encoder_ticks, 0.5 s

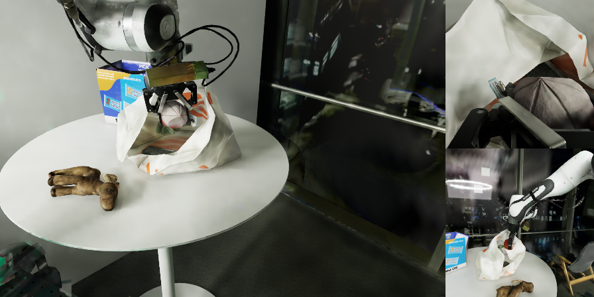R joints -33 8 38 -120 -7 137 -34, 604 47 169, 16 1 -99, -68 73 -10, 72. Camera -59 -393 481, 82 35 -45, 41 -91 3
1672,2140,2486,683,1966,3603,1662,72

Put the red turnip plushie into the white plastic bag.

1700,2305,2474,729,1892,3741,1607,32
